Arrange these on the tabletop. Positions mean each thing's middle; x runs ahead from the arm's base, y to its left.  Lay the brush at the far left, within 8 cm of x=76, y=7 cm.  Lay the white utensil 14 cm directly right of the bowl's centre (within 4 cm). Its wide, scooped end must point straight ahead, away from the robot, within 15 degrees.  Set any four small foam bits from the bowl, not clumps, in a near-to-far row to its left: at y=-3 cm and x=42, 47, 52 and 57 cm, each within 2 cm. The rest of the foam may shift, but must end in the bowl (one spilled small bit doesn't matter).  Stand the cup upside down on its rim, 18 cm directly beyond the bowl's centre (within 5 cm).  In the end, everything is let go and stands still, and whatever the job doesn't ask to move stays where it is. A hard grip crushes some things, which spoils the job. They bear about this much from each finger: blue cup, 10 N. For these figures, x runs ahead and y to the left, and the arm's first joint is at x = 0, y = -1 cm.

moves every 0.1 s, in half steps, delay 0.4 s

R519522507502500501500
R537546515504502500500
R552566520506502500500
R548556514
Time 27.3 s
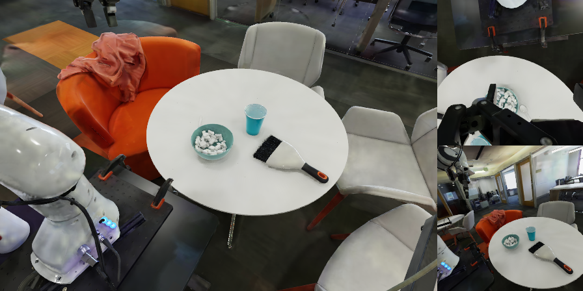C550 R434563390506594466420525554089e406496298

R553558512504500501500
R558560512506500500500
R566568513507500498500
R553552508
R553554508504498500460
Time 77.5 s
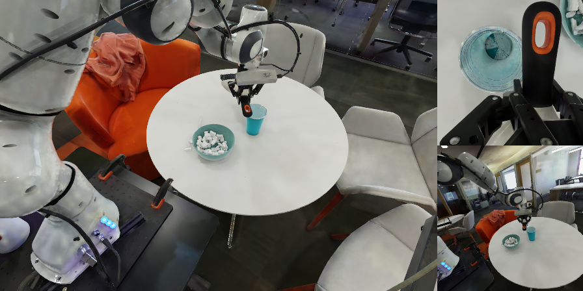C550 R527653435500600500401500488036e469527351

R425464544502524501490
R439464534502518501490
R438464538503518499490
R438466542501520498490
R430466552500524500490
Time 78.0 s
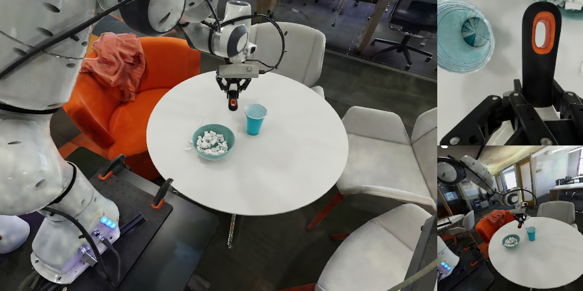C550 R514653446500600499400500503036e465526356

R444468540502518501490
R439470545501518503490
R439476547499520502490
R433478556499524502490
R445480543499518504490
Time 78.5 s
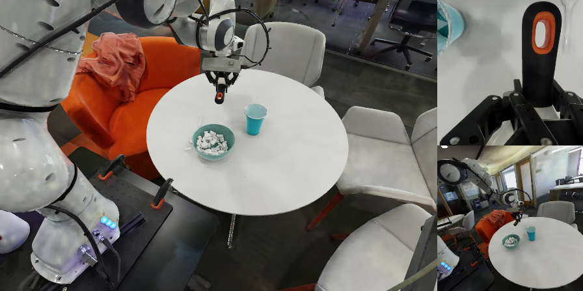C550 R504652455501600500401501515036e461527361

R441484546499520504490
R442486548497522503490
R437488557497526503490
R446486545497520503490
R447504542497516503490
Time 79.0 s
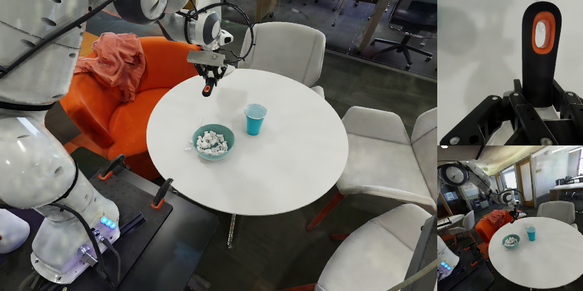C550 R494651465501600502404501528036e456528366

R451522537496516505490
R451538537496518505490
R462556530496512505490
R472568521499508504490
R483574517
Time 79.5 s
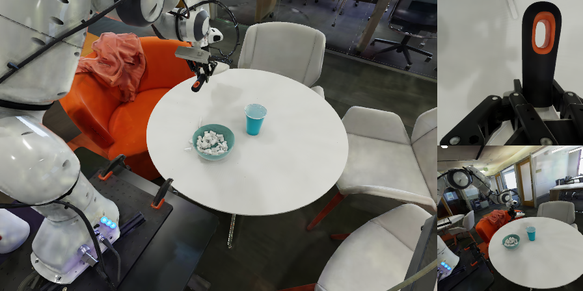C550 R484655474502600501408501540036e452534372

R493548512
R498548512
R499546513
R499546513
R498534512
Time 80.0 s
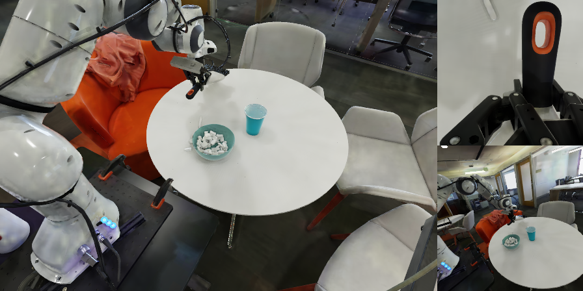C550 R479671477500600499411501545036e452543378

R498528512
R499520513
R499514513
R500506511
R500500511
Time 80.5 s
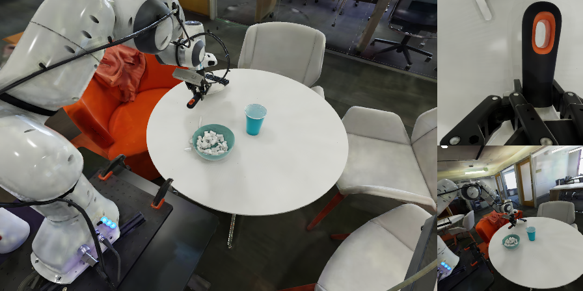C550 R479683477500600499411500546036e453552381

R501496509
R501496509
R499496508
R498498506
R497498501500498500528
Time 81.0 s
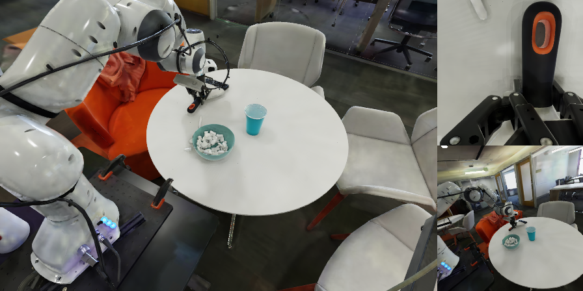C550 R479689477500600500411500546036e453556382

R494498498500498500528
R494498498500498500528
R496494499500498500519
R497486501500498500510
R499482502
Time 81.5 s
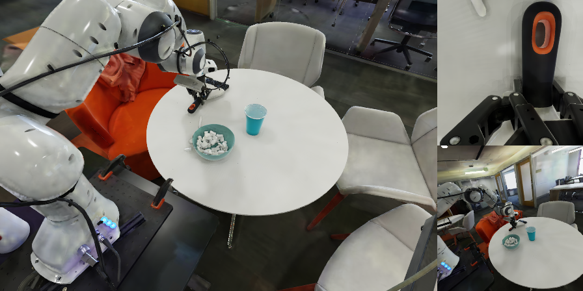C550 R479690477500600500411500546045e453557383

R499480504
R497482503
R497482501
R496484499
R498486495
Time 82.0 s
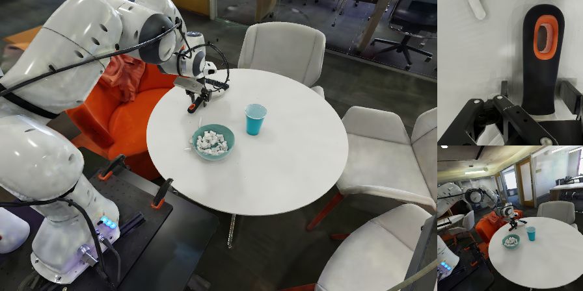C550 R479691477500600500411500546065e453558383

R498488493
R497492490
R495496490
R494498487
R495500490
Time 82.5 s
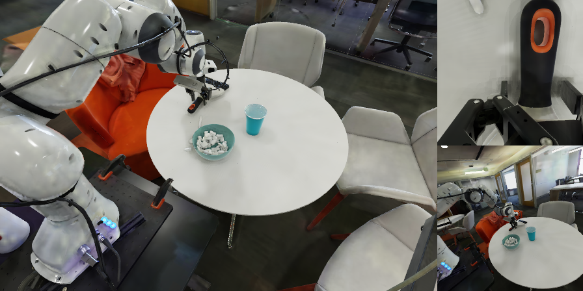C550 R479689479500600501411500546065e452557383

R497500492
hold
hold
hold
hold
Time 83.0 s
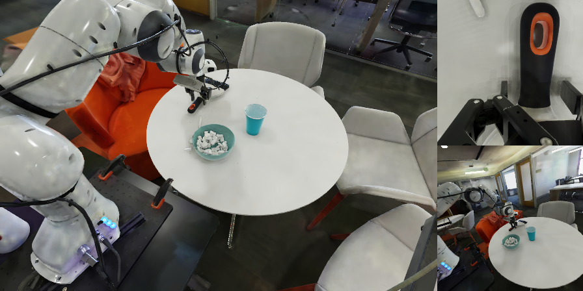C550 R478689477500600500411500546065e452556383

hold
R498474493
R496446483
R495412485509494499500
R494388489518488498500
R495368492530482499500
R495356490537478499500
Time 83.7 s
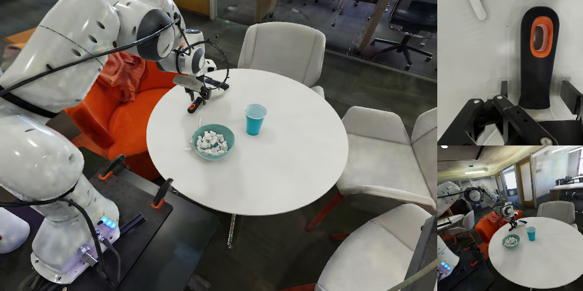C550 R478687477500600500411500545065e453553381

R510366474541474499525
R523376462544472498525
R544414447541474499521
R561448438539478500511
R563474443534482500500
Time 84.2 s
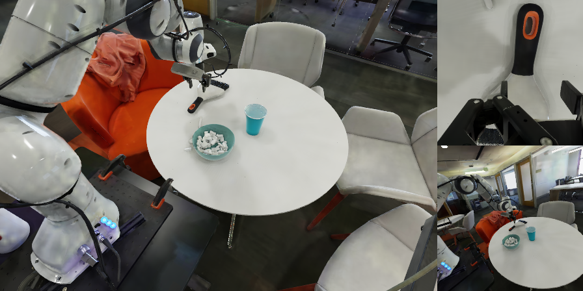C550 R478664478500599516406494534068e456537372

R563488447534486500500
R564494452533486502500
R565494455533486502500
R571496457533486502500
R574498458536488501500
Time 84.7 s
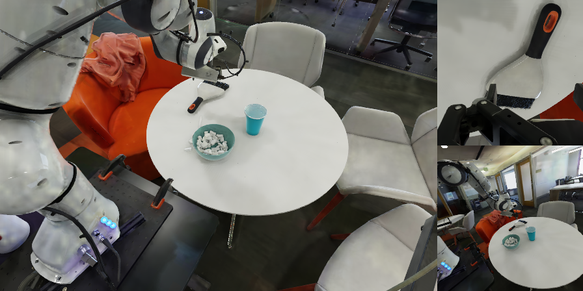C550 R490653466496593537402490516089e466526354

R575500461538488502500
R577500463538488502500
R580500465538488502500
R584498466540488503500
R584498466540488503500
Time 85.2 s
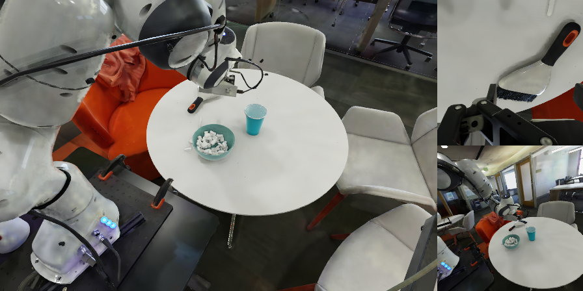C550 R501652453491586550401488502089e480530335

R585498464540488503500
R587496465539488504500
R591496465539488504500
R597496467539490504500
R599498468540490503500
